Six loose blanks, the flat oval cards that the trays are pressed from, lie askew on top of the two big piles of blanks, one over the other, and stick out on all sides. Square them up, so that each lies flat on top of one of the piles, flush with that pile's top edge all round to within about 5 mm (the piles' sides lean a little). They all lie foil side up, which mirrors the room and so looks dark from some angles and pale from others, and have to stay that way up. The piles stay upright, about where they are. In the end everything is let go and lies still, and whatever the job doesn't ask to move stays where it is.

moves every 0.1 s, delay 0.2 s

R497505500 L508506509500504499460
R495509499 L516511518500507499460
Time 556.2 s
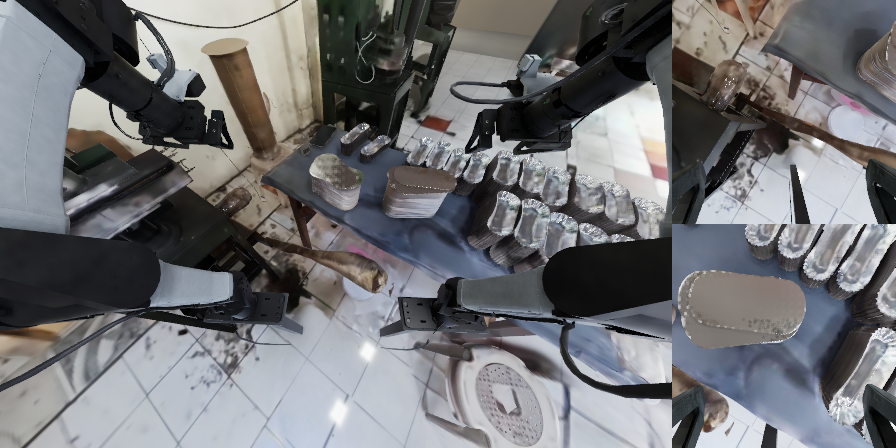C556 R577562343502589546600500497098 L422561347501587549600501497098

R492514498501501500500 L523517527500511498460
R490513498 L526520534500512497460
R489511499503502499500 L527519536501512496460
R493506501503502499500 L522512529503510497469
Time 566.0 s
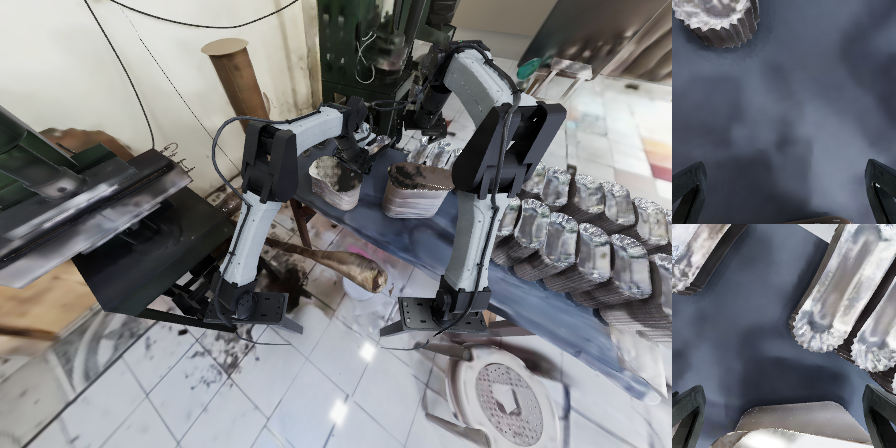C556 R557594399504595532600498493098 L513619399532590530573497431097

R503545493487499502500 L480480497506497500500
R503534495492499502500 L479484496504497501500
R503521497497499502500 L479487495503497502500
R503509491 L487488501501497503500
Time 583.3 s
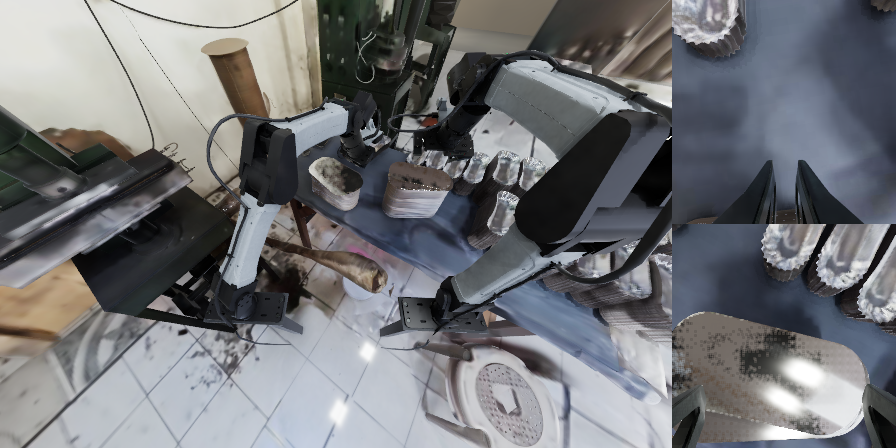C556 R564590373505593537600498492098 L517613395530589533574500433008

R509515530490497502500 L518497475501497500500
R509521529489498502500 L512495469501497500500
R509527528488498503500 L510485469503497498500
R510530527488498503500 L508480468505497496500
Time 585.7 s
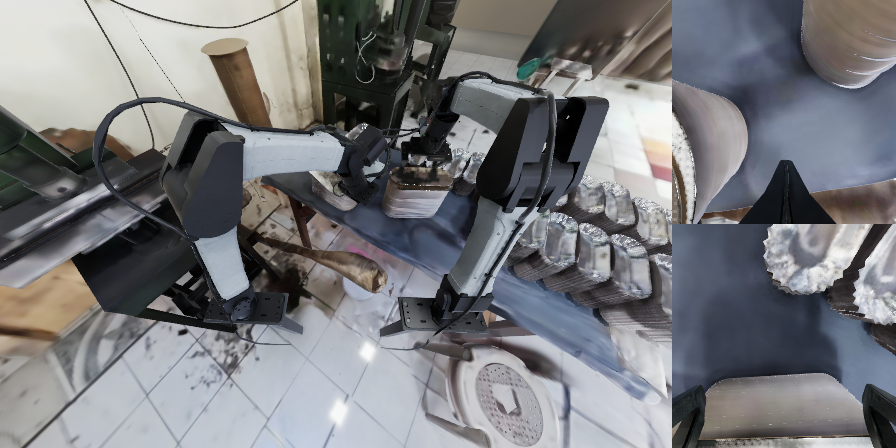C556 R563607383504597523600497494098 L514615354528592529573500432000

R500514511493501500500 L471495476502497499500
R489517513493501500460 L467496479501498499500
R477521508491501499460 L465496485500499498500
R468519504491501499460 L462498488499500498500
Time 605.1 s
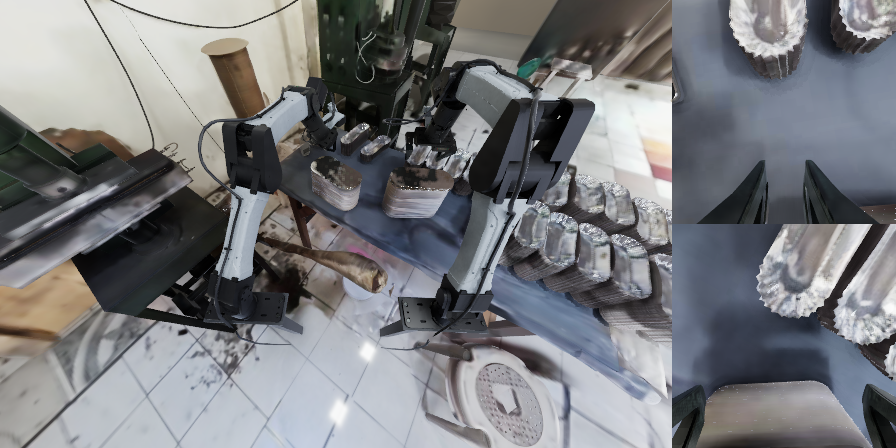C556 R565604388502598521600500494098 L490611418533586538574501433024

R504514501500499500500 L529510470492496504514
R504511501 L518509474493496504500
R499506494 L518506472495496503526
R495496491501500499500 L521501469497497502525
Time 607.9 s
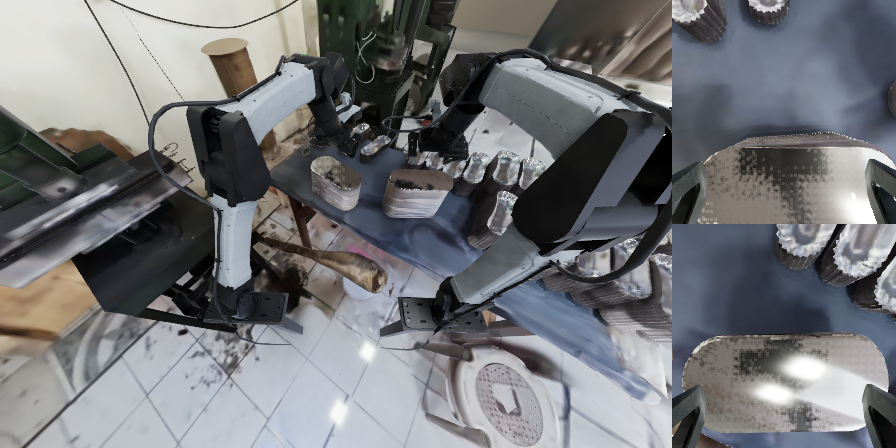C556 R560590369503594534600499494098 L496593390527591531575500434098

R502495491 L494495492498500500500
R501495493 L495495493
R501495496 L497498494
R501496497 L498499494
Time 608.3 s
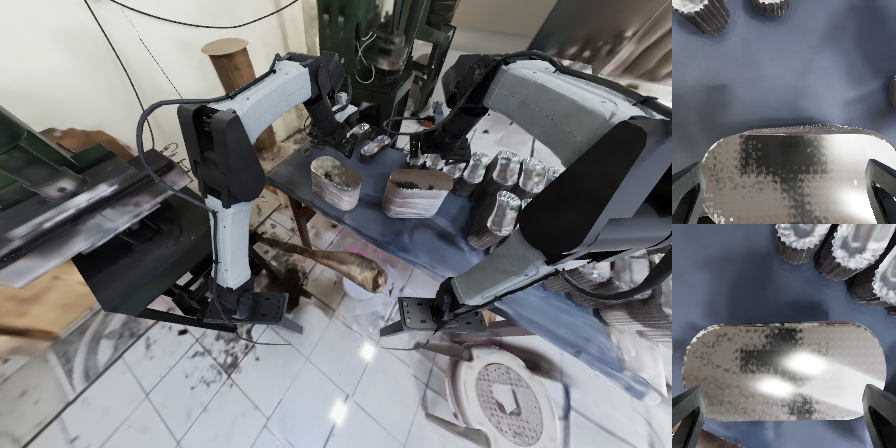C556 R560589366503594535600499494098 L494592388527592530575500434098

R502498498 L499499495
R502498498 L499500495
R502497498 L499500495
R502497499 L499499495
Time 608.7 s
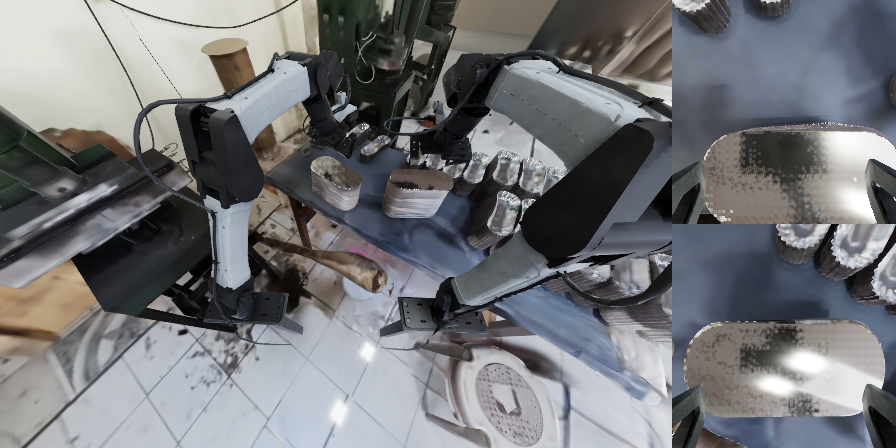C556 R560589366503594535600499494098 L494592388526592530575500434098

R502497499 L500499495
R502497499 L500499495
R502497499 L500499495
R502497499 L500499495
R502497499 L500499495
R502498499 L500499495
R501499499 L500499496
L500499497
L500499498
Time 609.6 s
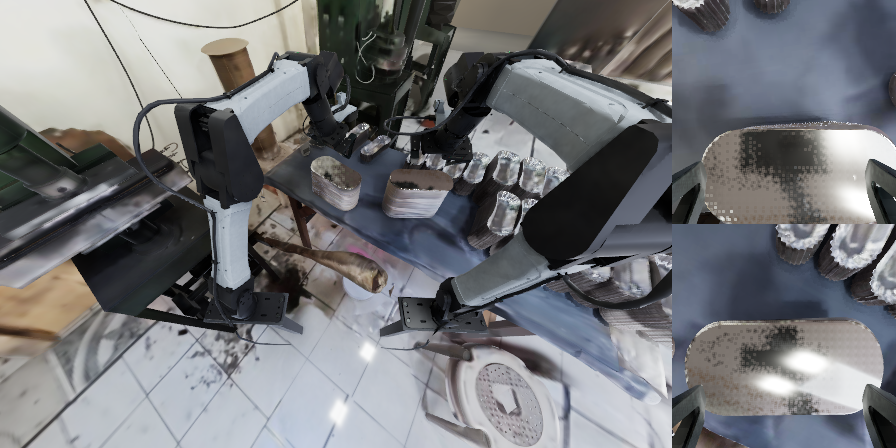C556 R560588365503593536600499494098 L493592388526592530575500434098

hold
hold
hold
hold
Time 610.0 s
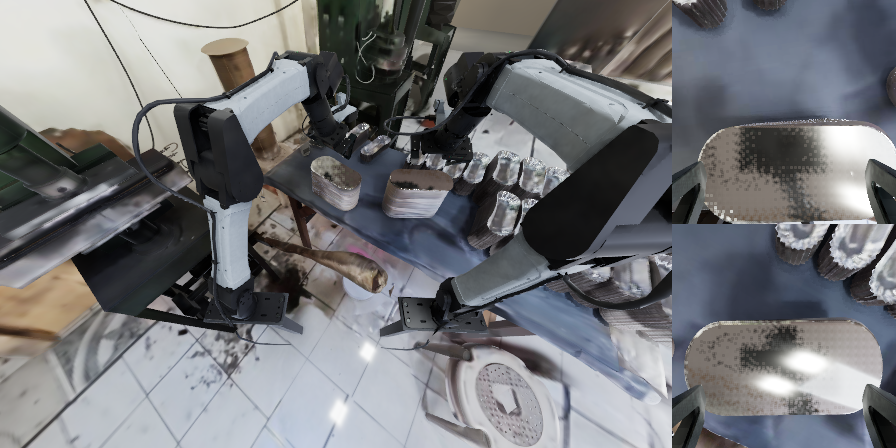C556 R560588365503593536600499494098 L493592387526592529575499434098

R501502485501501499500 L490503509500501500460
R501505470 L478507519500501499460
R501504464 L473509524500501499460
R501503466 L469511526499501500460
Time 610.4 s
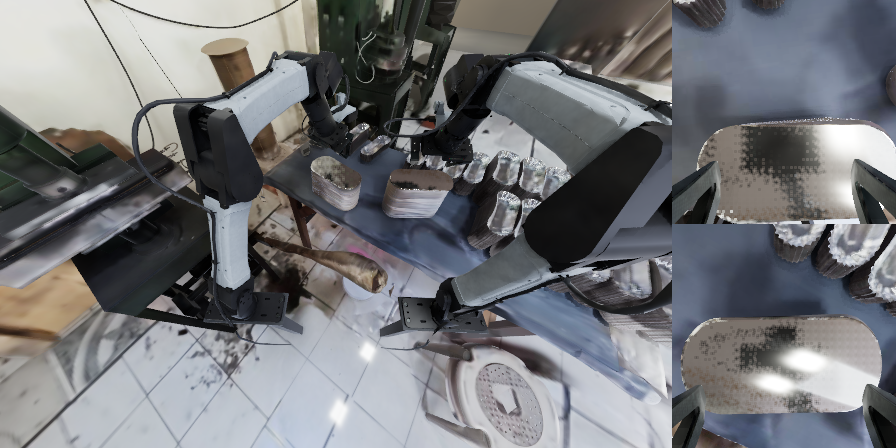C556 R560589363504594535600498494098 L492592387527592528575498434069

R500508467 L471513525498503500460
R500514468499501501500 L477517522497504501469
R499521482497500501500 L475525521496503501485
R499528496497500501500 L473529522495503501500
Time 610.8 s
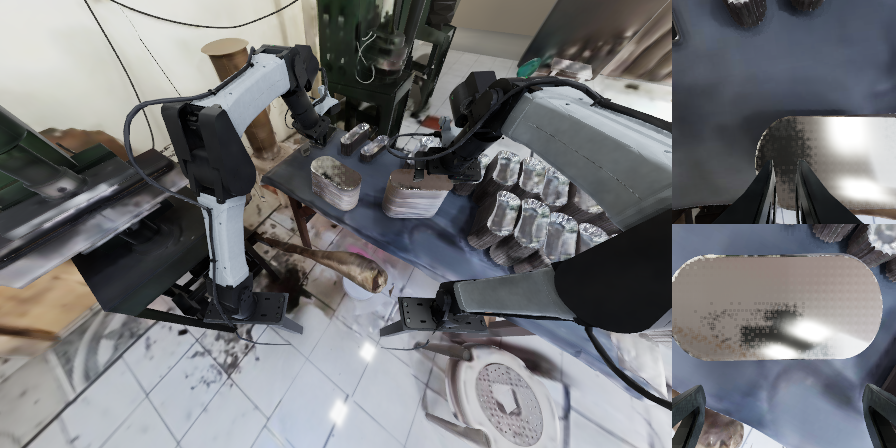C556 R561591349505593536600497494098 L480590395528591531576499435008

R498532504496500502500 L475529521496503501500
R497539505496500502500 L485530516498503500500
R496541508496500503500 L495533507500503500500
R496534507497500503500 L504529503501503499500
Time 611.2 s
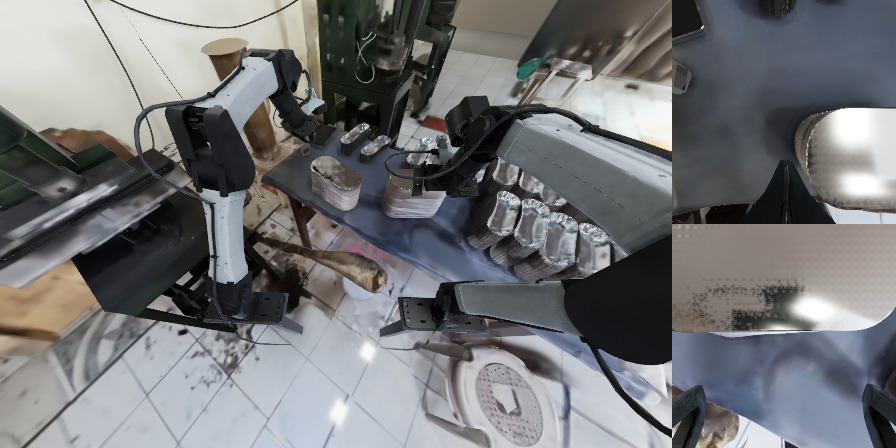C556 R561599344505594532600497494098 L470594401527592530576498435000

R497526508498500503500 L506530504502502499500
R497520508501500503500 L508524509506502498500
R495509518503500502500 L508521510507502498500
R494501527503501501500 L507520510506502498500
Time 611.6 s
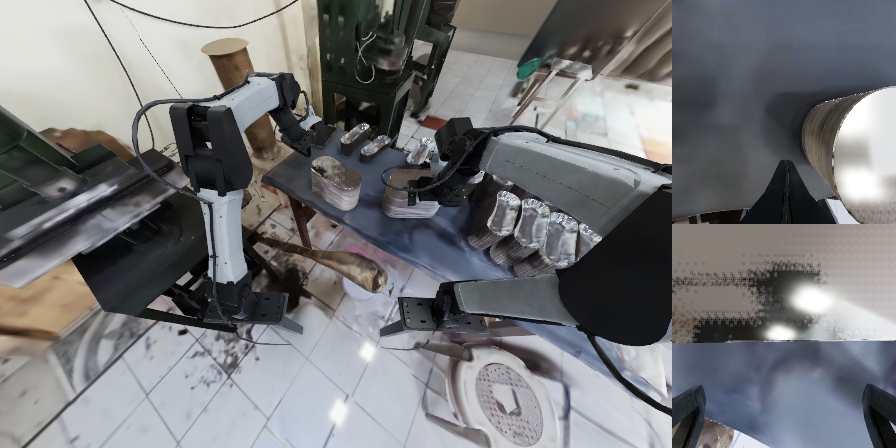C556 R561609344505596529600496494098 L468607400526593524576496435000

R494496530503501500500 L513510505506500500500
R494493528504501500500 L518503499505499502500
R497495522503501500500 L519498496504499502500
R499497518 L517495496504499501500
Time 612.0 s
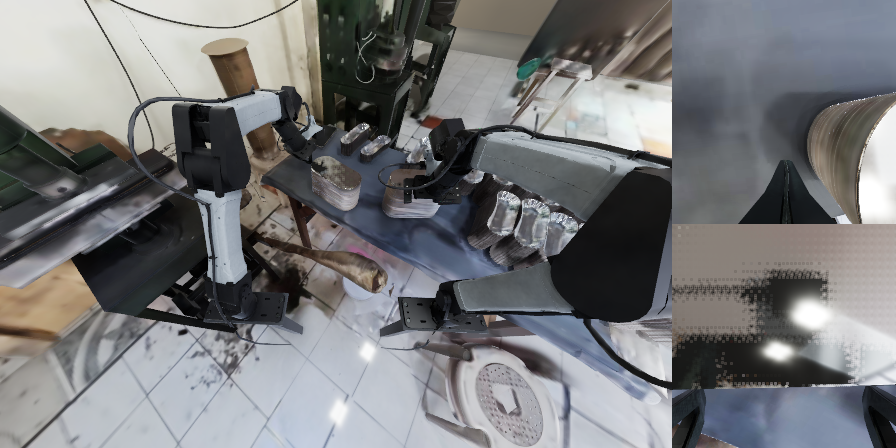C556 R559611349505595530600497494098 L468614400527593526575497434000

R500499519 L510497498504498501500
R501499520 L508500496502497500500
R501494505 L508501496
R500489491503501500500 L510502495
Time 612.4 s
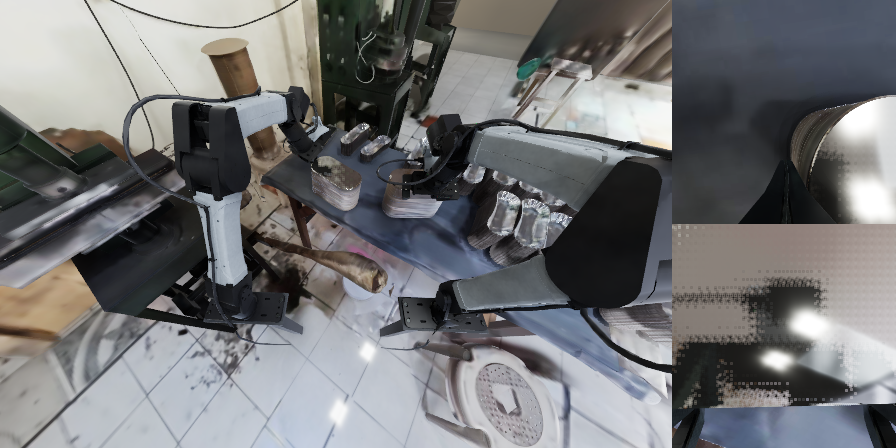C556 R559610351505595530600496494098 L473612398526592529575500434000

R500485482504501500500 L512502494
R499473485505501500500 L506505500498501499500
R499466492505501500500 L500507506497502498500
R500461500504501500500 L494510511495503497500
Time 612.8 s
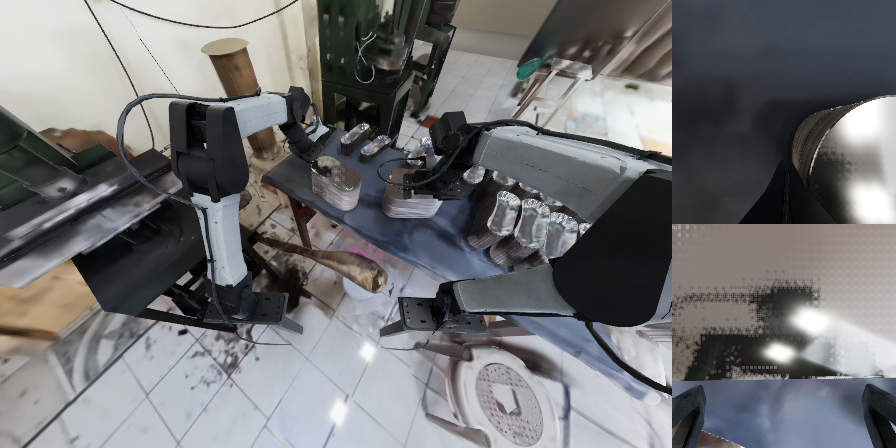C556 R559606349505594533600497494098 L473612398524592531576502435000

R500467504504501500500 L495512512495503497500
R501465509 L483515500496502499500
R503465511500500500500 L475514484497502500500
R503467514 L477510479
